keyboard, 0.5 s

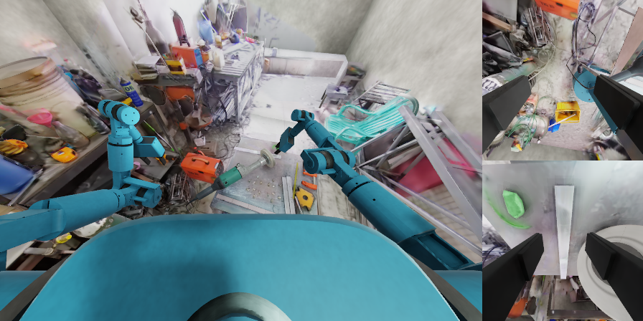R 248 708 611, -33 94 9, -25 1 -97, 50. L -429 552 394, -1 100 0, 100 1 -1, 72. Base. Camera 787, 0 81 59, 100 0 0

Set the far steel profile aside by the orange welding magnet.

R> d7 f26 s1 x1 L> r1
